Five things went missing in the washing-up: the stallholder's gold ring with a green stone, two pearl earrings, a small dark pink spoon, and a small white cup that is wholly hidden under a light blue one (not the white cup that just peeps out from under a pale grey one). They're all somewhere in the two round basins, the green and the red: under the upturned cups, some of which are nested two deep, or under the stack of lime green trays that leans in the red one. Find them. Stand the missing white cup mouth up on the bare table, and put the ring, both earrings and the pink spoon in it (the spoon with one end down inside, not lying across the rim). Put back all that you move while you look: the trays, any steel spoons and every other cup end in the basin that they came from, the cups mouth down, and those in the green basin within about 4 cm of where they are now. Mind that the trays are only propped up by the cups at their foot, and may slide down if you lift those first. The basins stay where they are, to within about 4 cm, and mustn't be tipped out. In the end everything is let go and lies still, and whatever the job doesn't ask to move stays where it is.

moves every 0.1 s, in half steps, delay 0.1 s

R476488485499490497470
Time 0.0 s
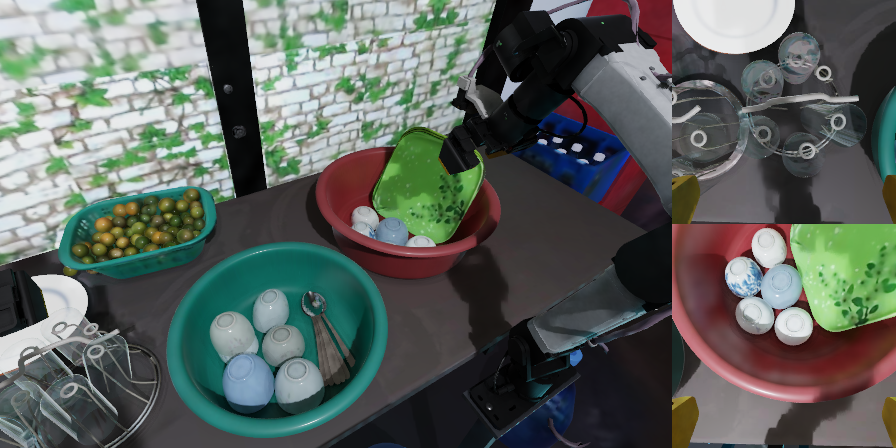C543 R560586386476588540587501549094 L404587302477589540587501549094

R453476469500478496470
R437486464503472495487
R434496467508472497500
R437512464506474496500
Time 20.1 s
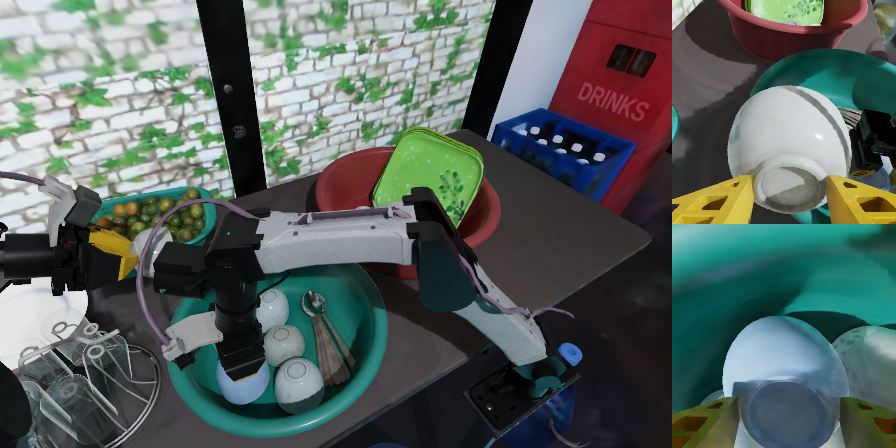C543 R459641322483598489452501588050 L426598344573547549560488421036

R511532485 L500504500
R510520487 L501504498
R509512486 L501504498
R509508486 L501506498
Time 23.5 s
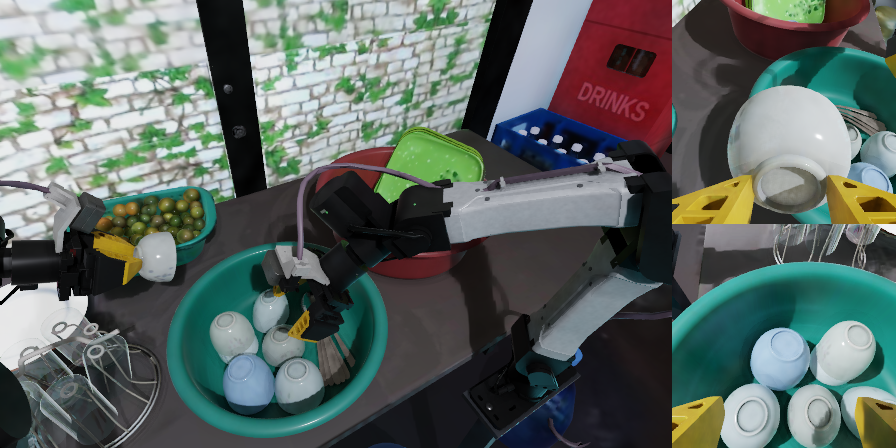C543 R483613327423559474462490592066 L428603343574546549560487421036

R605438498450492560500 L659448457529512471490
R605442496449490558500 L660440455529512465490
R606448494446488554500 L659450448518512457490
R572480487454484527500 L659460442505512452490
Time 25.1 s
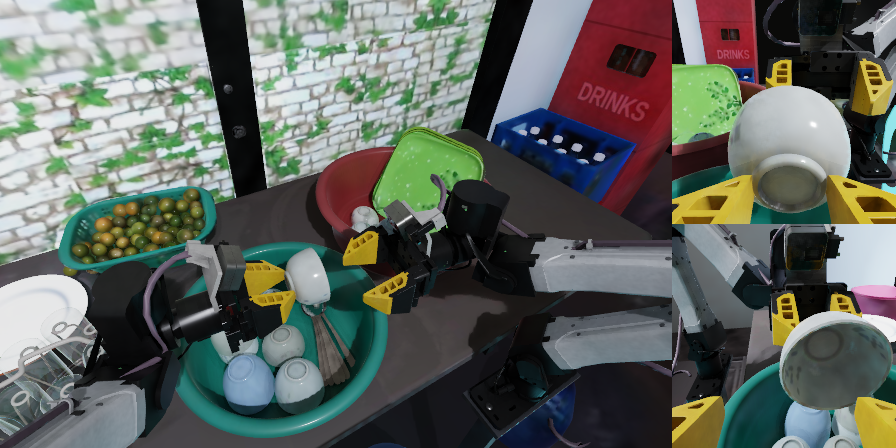C543 R507597329407502463463502593066 L485599329590501544544498410036

L501494498
hold
hold
hold
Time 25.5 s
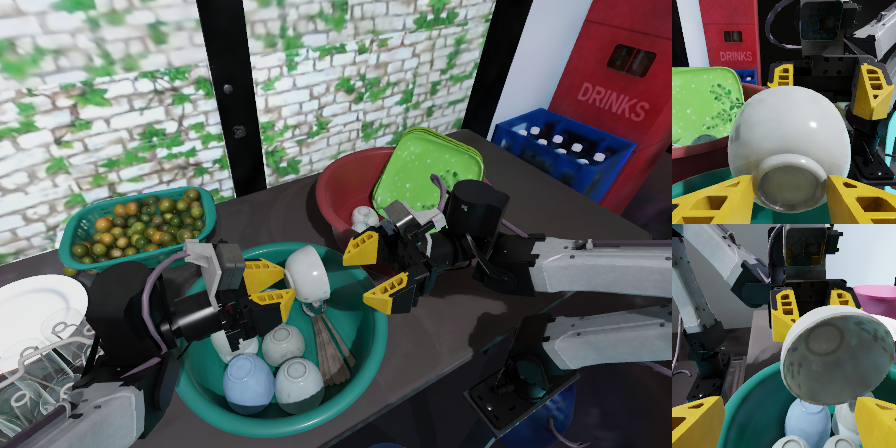C543 R507597329407502463463502593066 L485598329590501544544499410036

hold
R481502493502500501468
R465504486502500501468
R457502482501500503485
R469492490504504506500
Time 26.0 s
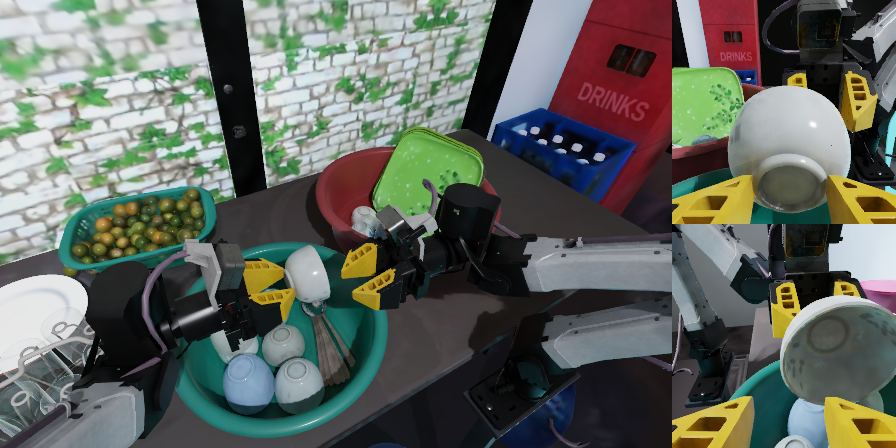C543 R505599328408503462462504592035 L485598329590501544544499410036

R472486494504504506500
R474484494504504506500
R473482492502502505500
R473476492504502506500
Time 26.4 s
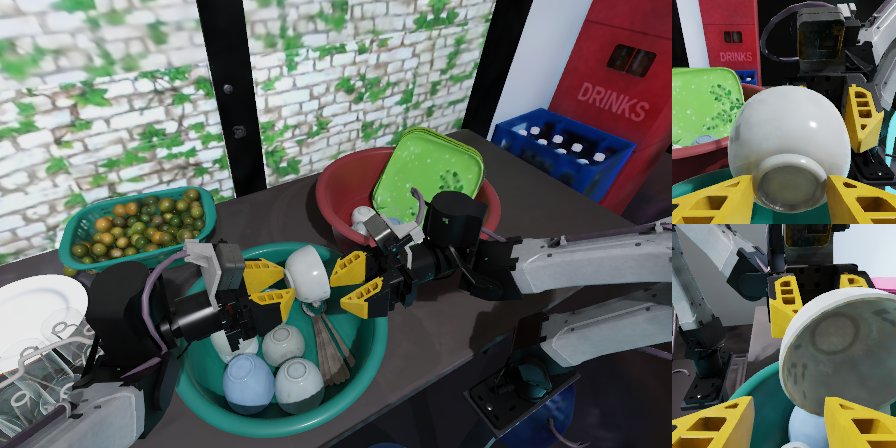C543 R501601326408504462462504592035 L485598329590500544544499410036

R475472493505502509500
R475468493505502509500
R475468493505502509500
R477466494505502509500
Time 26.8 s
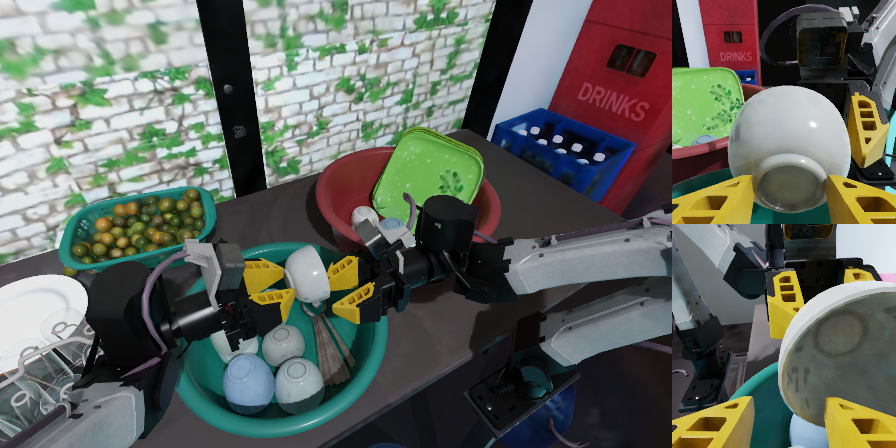C543 R498602325408505462462505592035 L485598329590500544544499410036

R482468496505502509500
R487466499504502511500
R489468499504502511500
R490468498505502509500
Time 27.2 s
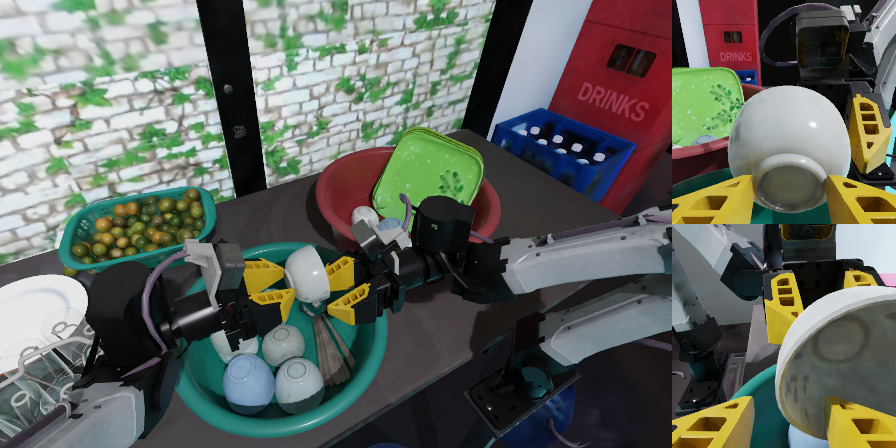C543 R497602325407504462463504593035 L485598329590500544544499410036

R492476498504500506500
R496486500
R498496499
hold
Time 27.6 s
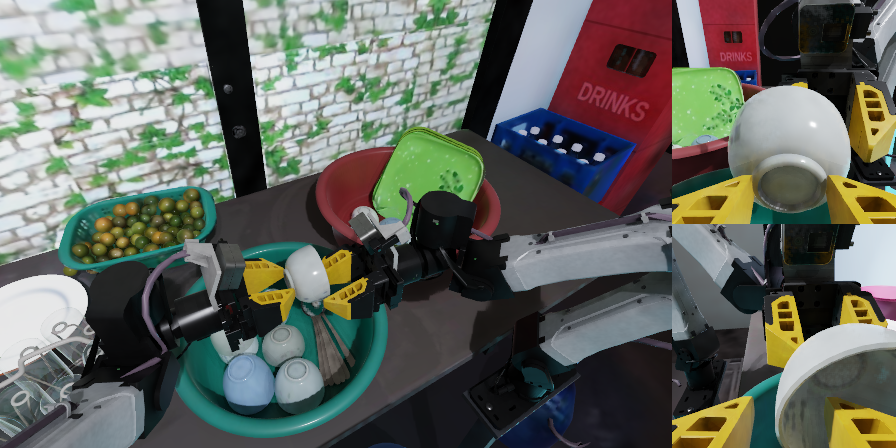C543 R496598324407502463463502593035 L485598329590500544544499410036

hold
R501498498500500500495
R500498500500500500495
R500498500500500500490
R500498500500500500490
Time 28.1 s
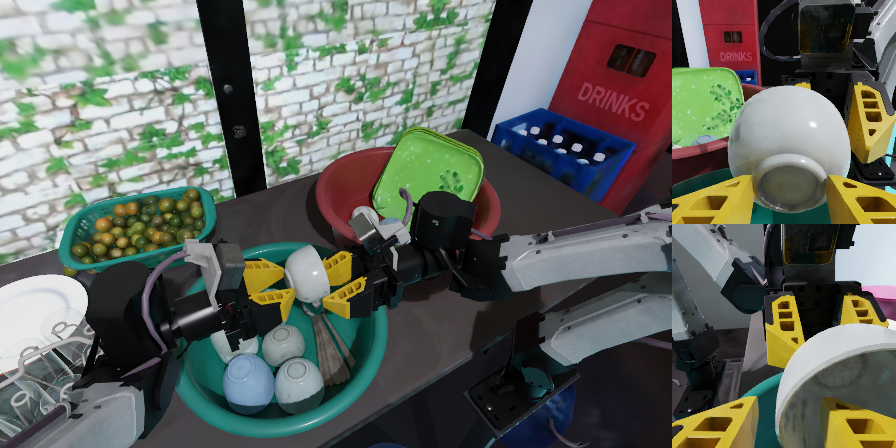C543 R495598324407502463463502593030 L485598329590500544544499410036

R500500500500500500490
R500500500500500500490
R500500500500500500491
R500500500500500500493
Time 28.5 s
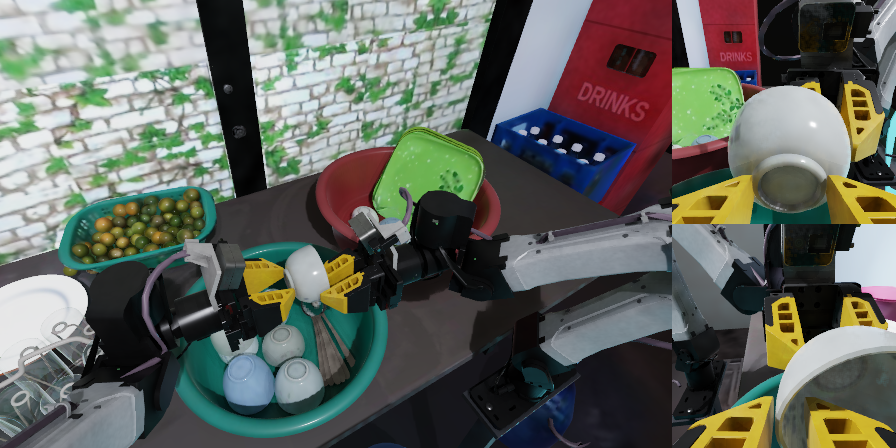C543 R495598324407502463463502593013 L485598329590500544544499410036

R500500500500500500494
R500500500500500500495
R500500500500500500495
R500500500500500500495
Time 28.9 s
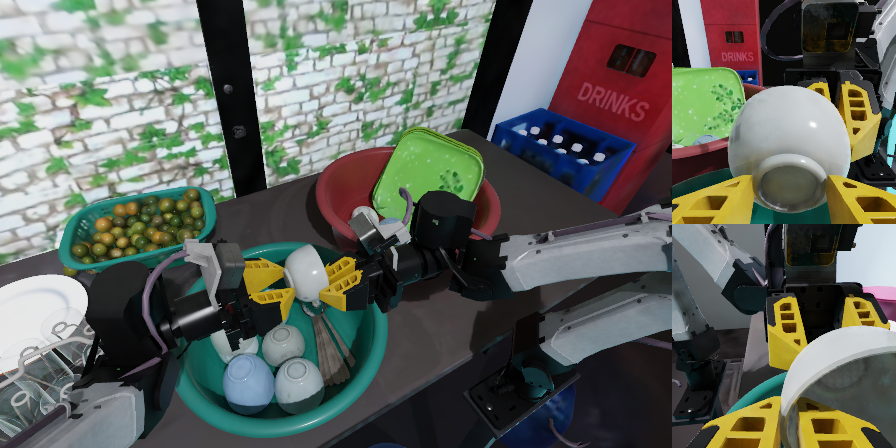C543 R495598324407502462462502593005 L485598329589500545545499411036

hold
R500500500500500500505
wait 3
L500500500502500501522
L500500500502500501522
L500500500500500500518
hold
hold
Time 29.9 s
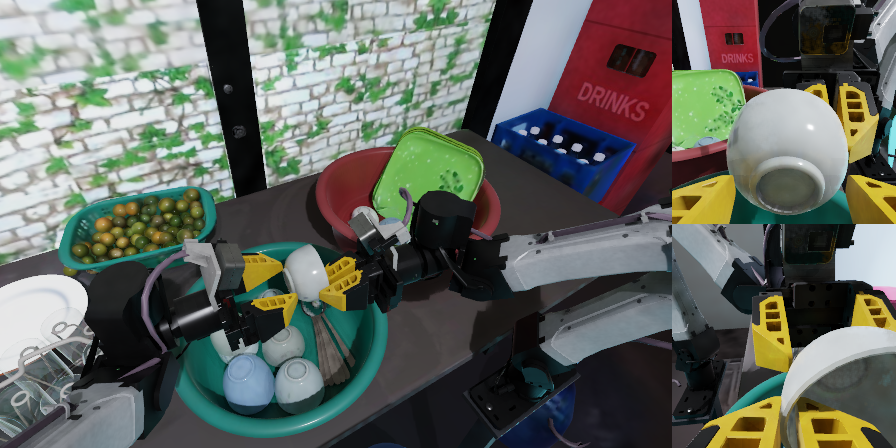C543 R495598324407502463463501593005 L485597329589500545545501411056

hold
R537506515
R574510530
R600534531511500476500
R606562514521494450500
R600552507539488450500 L500482504502500501500
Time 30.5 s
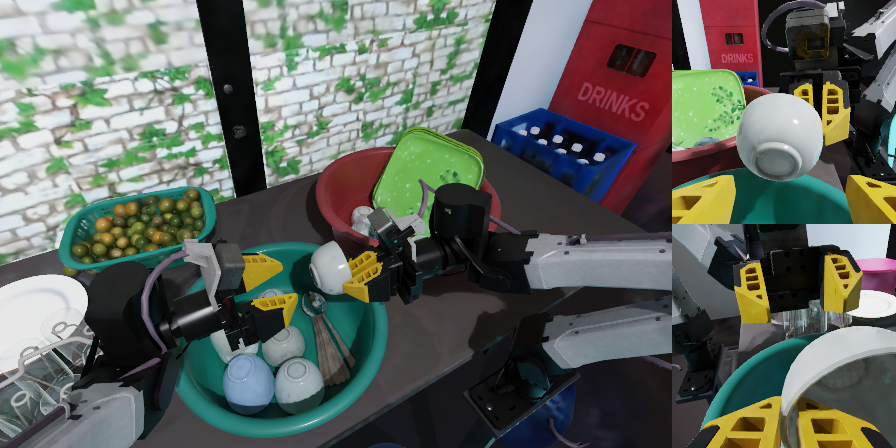C543 R506606330407518467470514594005 L485597329589500545545501411056

R587512516561482464500 L499460506504500500500
R581512525566478467500 L500440504506500501500
R578532536567478461500 L501424503511500501500
R576550544565482451500 L502470496500500524500
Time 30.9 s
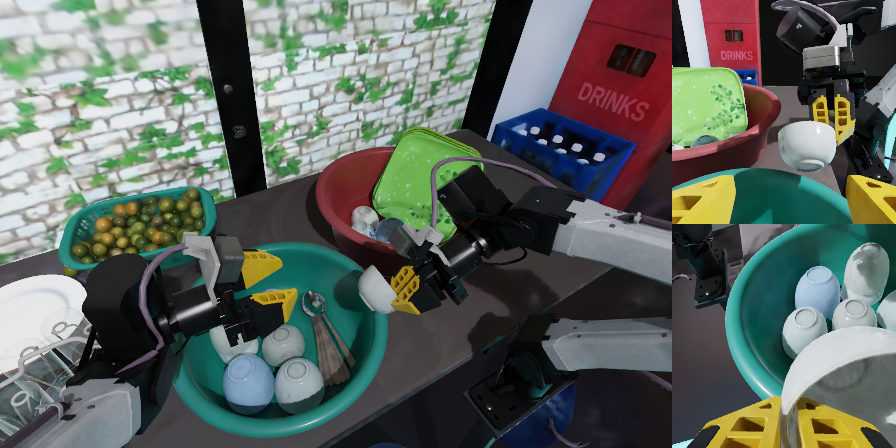C543 R522614330421551467472517594005 L485596330589501545545498411056

R582560547560484442500 L501520494487502547500
R588562548555488435500 L501540494500504566500
R594566550550494431500 L496538503519510577500
R598570550547496427500 L494552513518510584500
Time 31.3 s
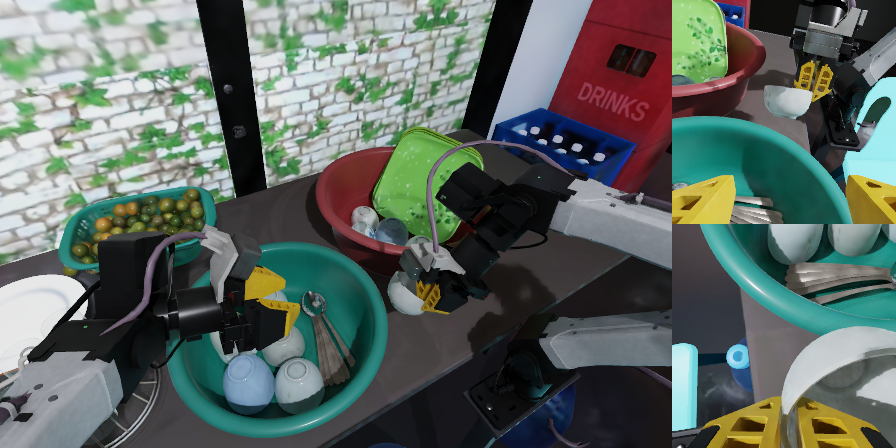C543 R536623334446581478468503595005 L486600325589526539544480413056

R600570546544498424500 L490570517509510586500
R592590539537500431500 L485578517500508586500
R587612532530502437500 L481582518493506585500
R565614517518504456500 L477584516487504584500
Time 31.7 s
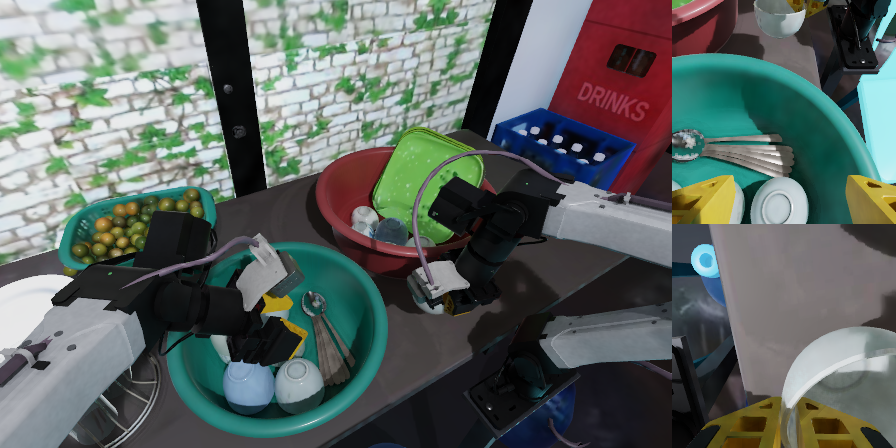C543 R549633341479598498464494593005 L488611322574561528541492409056

R542600509511504472500 L476586513483500585500
R527576499504504486500 L474584512481498584500
R523564493498504490500 L473582512479498583500
R520550490497504492500 L471580511477496582500
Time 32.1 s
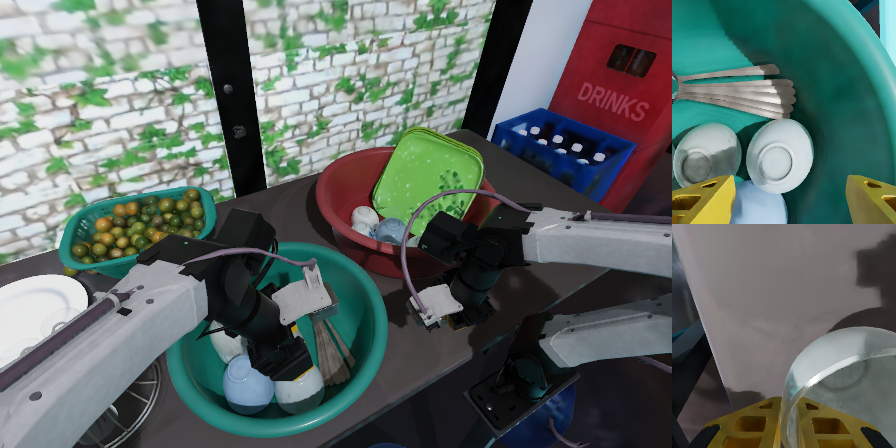C543 R555650345495600508464491593005 L488627320539591511537495407056

R517542488496502494500 L473578512477494582500
R517530488496502494500 L475548515490494559500
R515524487494502493500 L479520521502492534500
R514520489495502496500 L481496522508492517500
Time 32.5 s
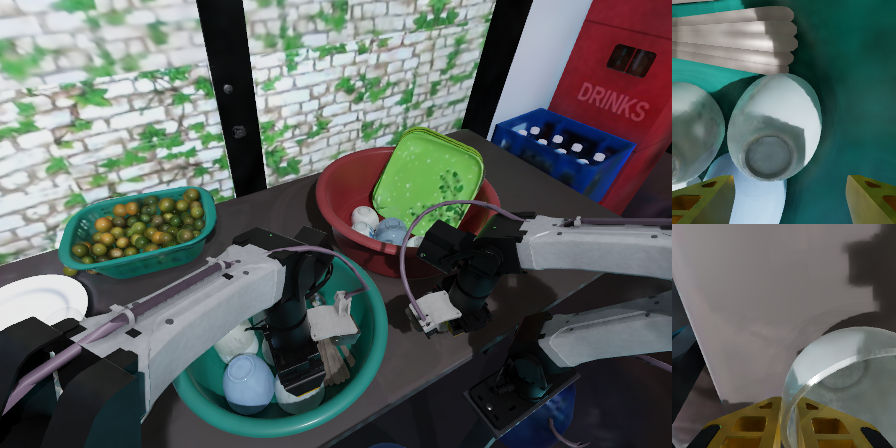C543 R556653345496600508464491593005 L487640319505600497537495407056

R512518488495502496500 L489492519507494510500
R512518488 L493494515504496506500
R512516488 L495494511
R509514491 L497498507
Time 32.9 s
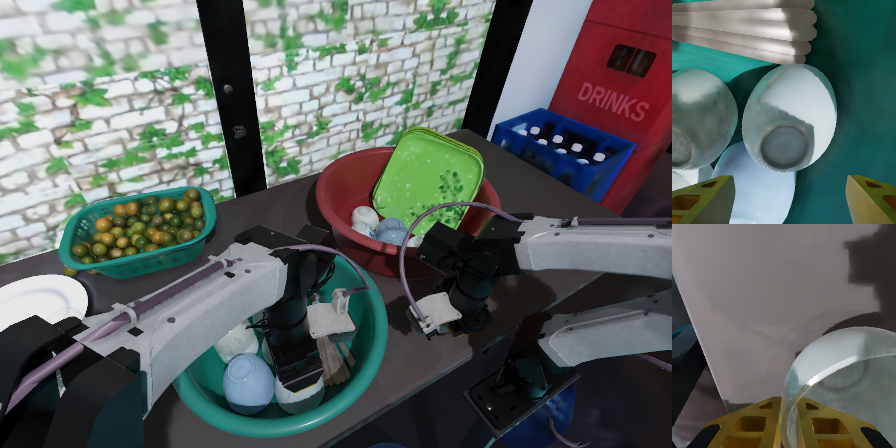C543 R557654344498600508464492593005 L485639320501600500539499408056

R505508494 L496502503
R502504496 L499502502
R502502496
hold
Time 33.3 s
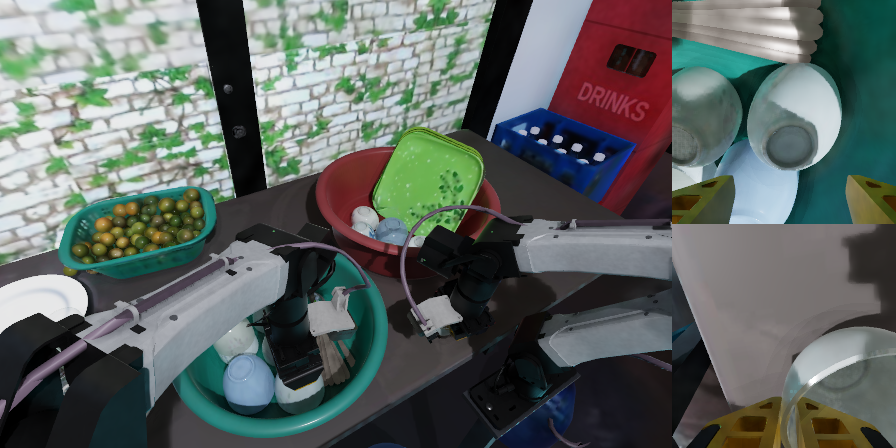C543 R557655344498600507465493593005 L485639321500600500539500408056

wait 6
L500514500
L500524500
L497532496
L494538493
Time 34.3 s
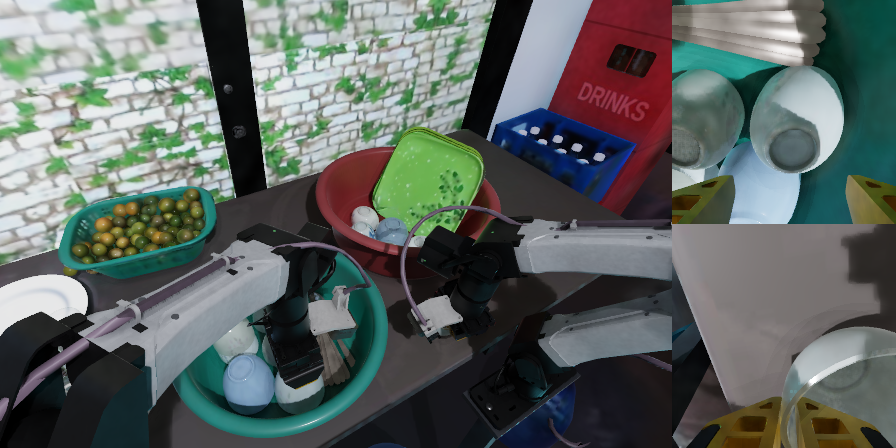C543 R557655344498600507465493593005 L485639322500600501539501408056

L492540488
L494536489
L493534490
L493534490
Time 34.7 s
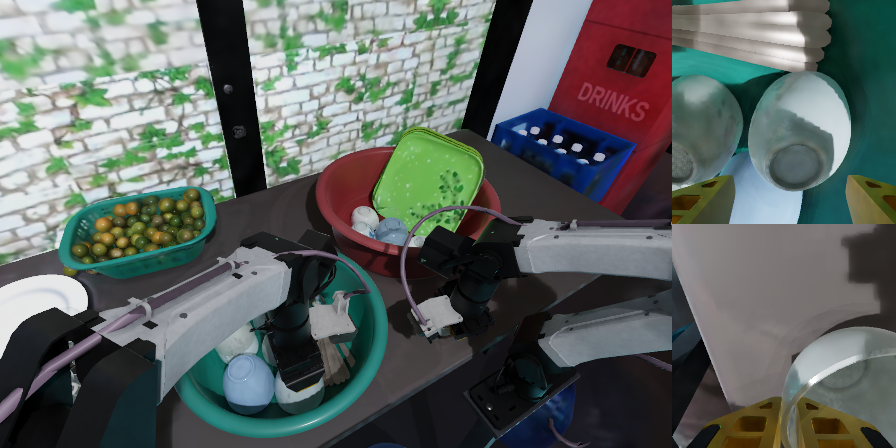C543 R557655343498600507465493593005 L485643322500600501539501408056

L494532489
L492526488
L492522488
L494518489
